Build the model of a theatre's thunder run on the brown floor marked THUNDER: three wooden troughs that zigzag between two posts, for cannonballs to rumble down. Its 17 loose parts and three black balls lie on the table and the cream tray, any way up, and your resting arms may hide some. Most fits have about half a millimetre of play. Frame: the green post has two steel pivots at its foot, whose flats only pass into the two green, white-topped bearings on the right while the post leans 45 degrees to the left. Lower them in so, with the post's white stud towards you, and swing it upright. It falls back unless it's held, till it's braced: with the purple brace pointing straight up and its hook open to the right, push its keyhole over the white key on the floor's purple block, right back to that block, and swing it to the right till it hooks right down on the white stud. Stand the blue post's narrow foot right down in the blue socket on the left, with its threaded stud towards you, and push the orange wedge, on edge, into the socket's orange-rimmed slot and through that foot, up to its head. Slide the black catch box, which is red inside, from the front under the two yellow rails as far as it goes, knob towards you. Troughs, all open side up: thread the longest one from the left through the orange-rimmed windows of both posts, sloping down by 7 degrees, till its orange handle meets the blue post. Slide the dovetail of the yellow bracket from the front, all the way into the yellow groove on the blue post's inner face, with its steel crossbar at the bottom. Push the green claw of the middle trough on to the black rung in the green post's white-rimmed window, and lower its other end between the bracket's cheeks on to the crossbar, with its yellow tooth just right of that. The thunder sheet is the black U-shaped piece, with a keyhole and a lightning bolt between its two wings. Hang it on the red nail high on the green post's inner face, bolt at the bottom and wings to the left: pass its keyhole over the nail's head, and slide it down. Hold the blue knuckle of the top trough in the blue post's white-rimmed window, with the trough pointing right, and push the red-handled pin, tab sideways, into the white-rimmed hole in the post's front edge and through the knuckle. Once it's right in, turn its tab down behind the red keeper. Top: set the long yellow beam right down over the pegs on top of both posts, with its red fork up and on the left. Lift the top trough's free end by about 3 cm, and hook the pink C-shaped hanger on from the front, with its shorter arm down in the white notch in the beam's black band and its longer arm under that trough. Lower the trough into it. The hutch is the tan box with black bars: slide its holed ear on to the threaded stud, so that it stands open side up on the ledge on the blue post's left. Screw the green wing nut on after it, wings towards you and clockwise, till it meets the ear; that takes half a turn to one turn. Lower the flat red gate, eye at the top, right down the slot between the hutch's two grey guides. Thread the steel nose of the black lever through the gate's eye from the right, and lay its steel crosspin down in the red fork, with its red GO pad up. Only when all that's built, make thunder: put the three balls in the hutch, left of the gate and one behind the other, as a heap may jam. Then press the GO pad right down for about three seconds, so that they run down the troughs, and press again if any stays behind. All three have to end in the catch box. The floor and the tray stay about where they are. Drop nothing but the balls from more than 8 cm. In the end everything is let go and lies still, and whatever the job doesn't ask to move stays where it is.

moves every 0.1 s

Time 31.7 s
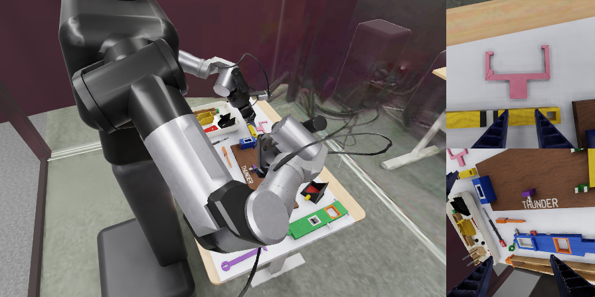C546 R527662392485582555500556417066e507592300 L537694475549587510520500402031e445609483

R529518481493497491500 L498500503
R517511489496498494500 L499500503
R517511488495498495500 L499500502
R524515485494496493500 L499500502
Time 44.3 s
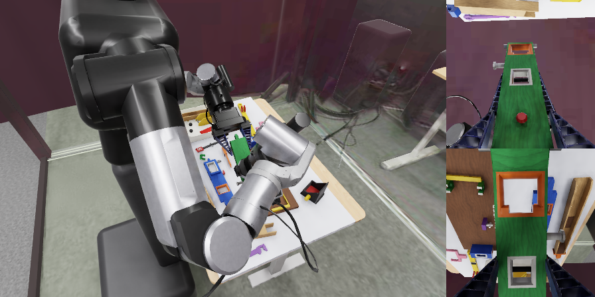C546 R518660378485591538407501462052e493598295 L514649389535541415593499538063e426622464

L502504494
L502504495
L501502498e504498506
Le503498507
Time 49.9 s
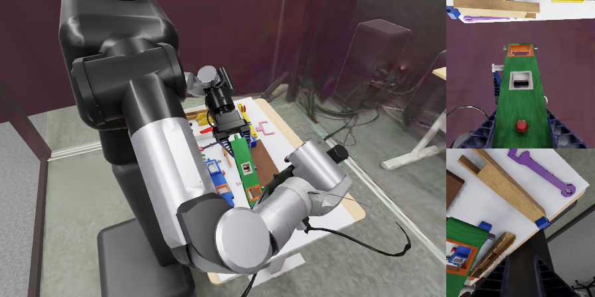C546 R517667342464592514453495412030e499588290 L515651387534541416593499537052e427622465

R496522479499482504500e513499508
R497522479499482504500
R496523482499483504500
R495523483500483505500
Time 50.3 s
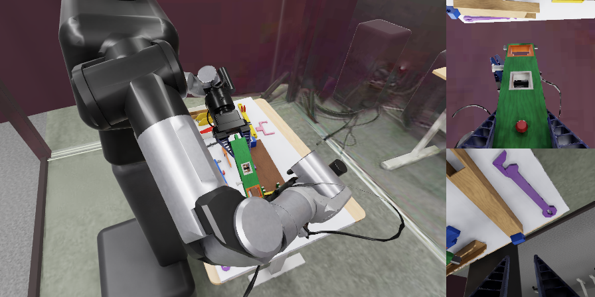C546 R515676334457590503478493403030e504590295 L515651387534541416593499537052e427622465

R495523485500482506500
R495523486500483506500e514506517
R495522489501483506500e514505518
R495521488501483506500
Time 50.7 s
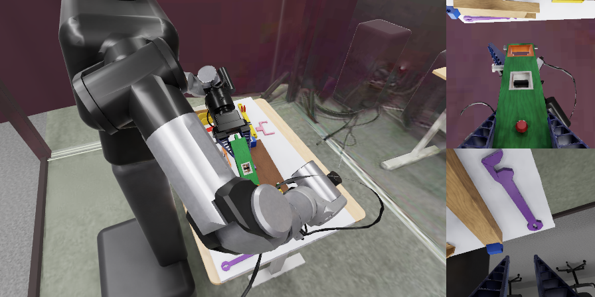C546 R513685329450586493505494400030e509593302 L515651387534541416593499537052e427622465

R496513494500490504500
R497510495500492504500
R497512494501490504500
R496513495500490504500
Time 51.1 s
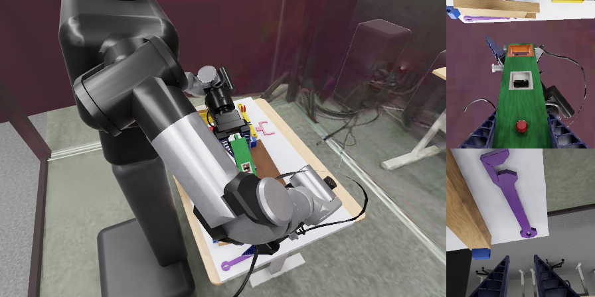C546 R512690327447583486519496402030e511596308 L515651387534541416593499537052e427622465

R498507496500494503500e508500510
R498505498500495503500e508498509
R499506495500494502500
R497507498501494503500
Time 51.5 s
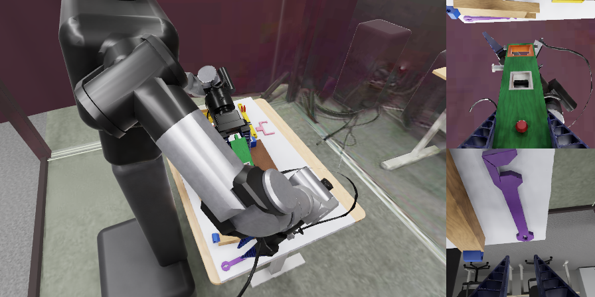C546 R511692326444581483527498404030e513597312 L515651387534541416593499537052e427622465

R498507497500495503500
R499505498500496502500
R499505498500496502500
R498505498500495502500
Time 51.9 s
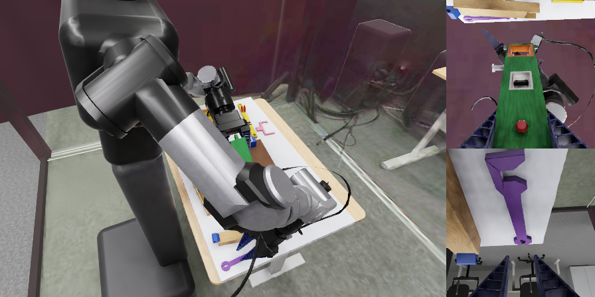C546 R510694326443580480534500406030e513599315 L515651387534541416593499537052e427622465

R498503499500497501500
Re504497501
Re504496501
hold
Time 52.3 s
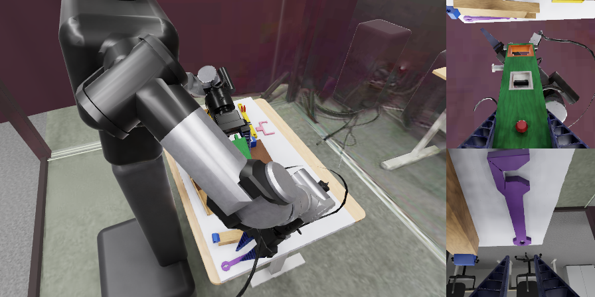C546 R510695326443579479535500406030e514598316 L515651387534541416593499537052e427622465

hold
hold
R496507498
R493512497
R491512496
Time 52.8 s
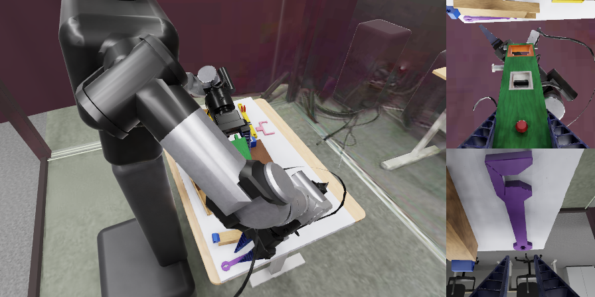C546 R509698325443579479535500406030e513599317 L515651387534541416593499537052e427622465

R492510496
R493508496
R493507496
R495506497
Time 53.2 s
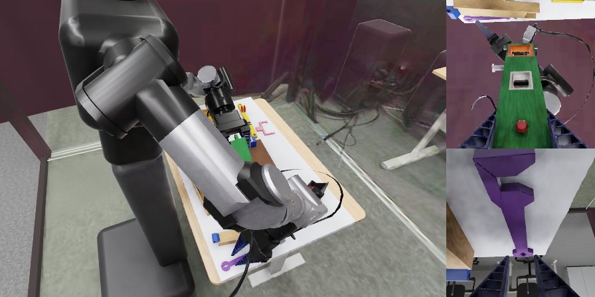C546 R507700324443579479535500406030e512601317 L515651387534541416593499537052e427622465

R495506497
R495506497
R494506497
R496504498
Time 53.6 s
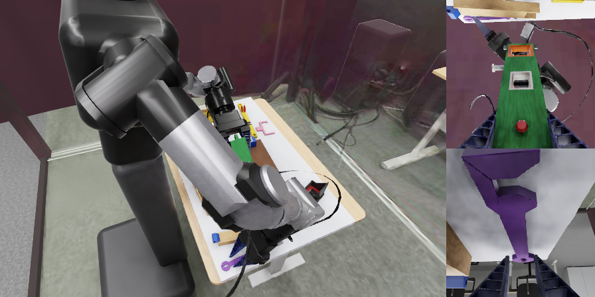C546 R505702324443579479535500406030e512602317 L515651387534541416593499537052e427622465

R497502498
R499501498
R499501498
hold
hold
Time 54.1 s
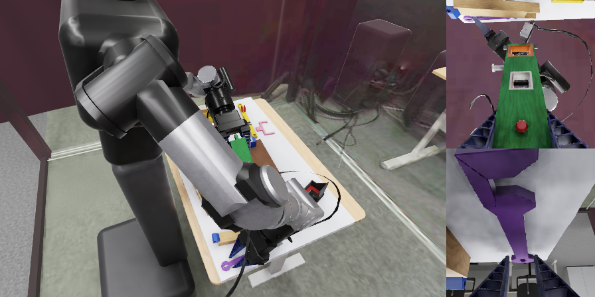C546 R505703324443579479535500406030e511602317 L515651387534541416593499537052e427622465

hold
R499500499500499500470
R499500499500500500470
R499500500500500500483
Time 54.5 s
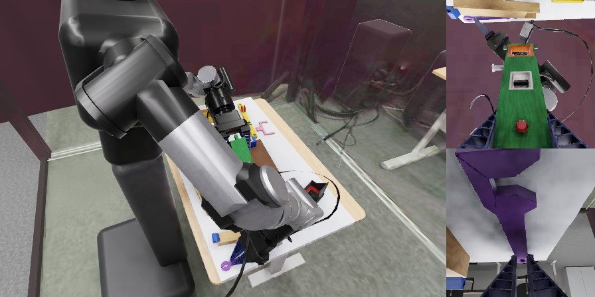C546 R505703323443579478536500407013e511602317 L515651387534541416593499537052e427621465

R499500500500500500487
R500500500500500500487
R500500499500500500487
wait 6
R500497500 L504501503
R500493500 L508502506501501501490
R500485501 L516507514502503501490
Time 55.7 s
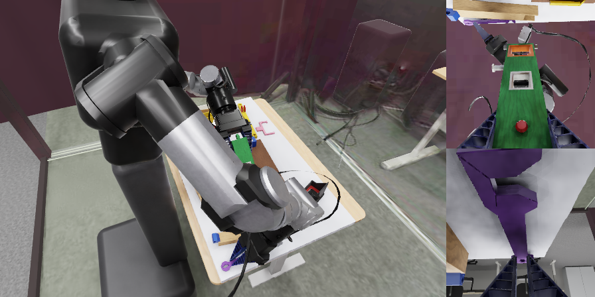C546 R505701323443579478536500407013e511601315 L517652389532542415593500536052e430621465

R500480503 L522510520503503501490
R503481508503500499490 L524514527503502501490
R505484513506499498490 L521513528503503501490
R506487512505499497490 L518513525503502501490
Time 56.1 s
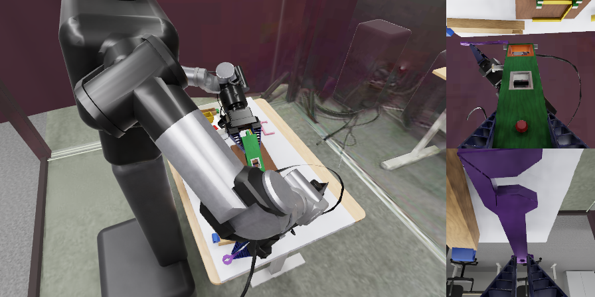C546 R506694326445581481536503407013e512596309 L525656398528545416595500532052e441618469

R509491518507499495490 L517511527503501501490
R513493525510498494490 L516512531502501501490e523488512
R512493524510498495490 L515510530502501501490
R514493526511498493490 L513510528503501501490
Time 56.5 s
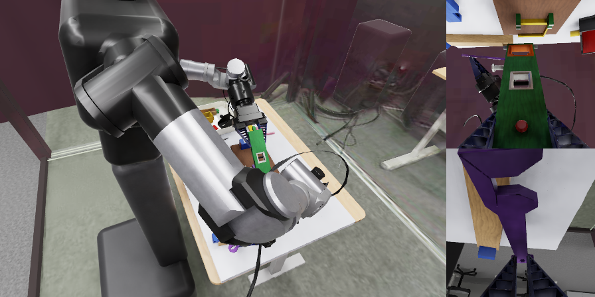C546 R511691334452587491539512409013e512593306 L531661409526548416595500530052e449614472

R517492530513497491490 L513508528502502501490
R513494523510498494490 L511505522
R512493522510497493490 L508503515
R516491527513497491490 L505502511
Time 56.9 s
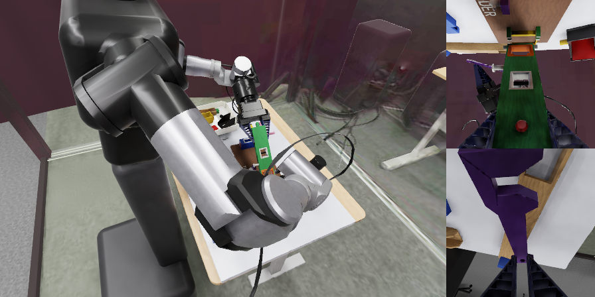C546 R518688344463593504545521413013e511590302 L534663416524549416596501528052e455611473

R512492520509498493490 L504501508
R510492518508498493490 L502499503
R513491525512496490490
R516488530514495487490
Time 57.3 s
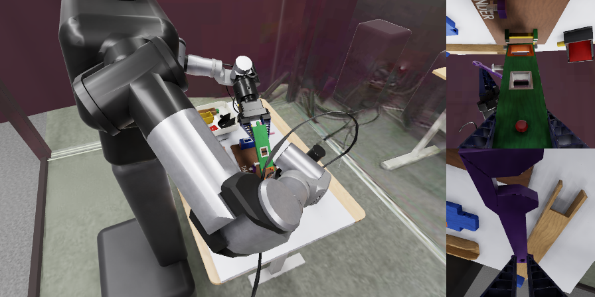C546 R523685354475595517552528419013e510588299 L535663417525549417596501529052e456611473

R514488528513496487490
R507492517508498493490
R506493514507498494490
R507493516508497491490
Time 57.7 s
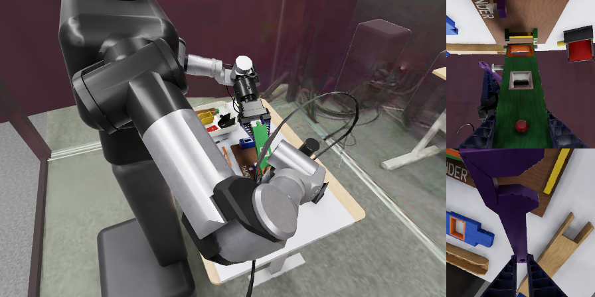C546 R527682362487595528559531425013e508586295 L535663417525549416596501528052e456611473

R507493517508497491490
R502496510504498496490
R503496508503499496490
R503495509504499495490
